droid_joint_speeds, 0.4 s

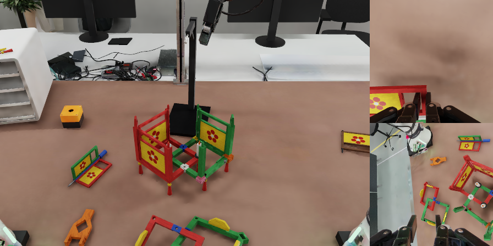R joints 91 2 -52 -91 37 83 -37, 290 -58 507, -48 33 -82, 84 -11 -53, 28. L joints 36 1 15 -149 18 135 13, 181 840 92, -32 -5 -94, 41 -91 -9, 8. Camera -502 0 817, 81 -1 -59, 0 -100 1

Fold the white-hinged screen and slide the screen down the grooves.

[0.00, 0.00, 0.00, 0.00, 0.00, 0.00, 0.00, 0.67, -0.07, -0.39, -0.14, -0.13, 0.07, -0.13, -0.25, 1.00]
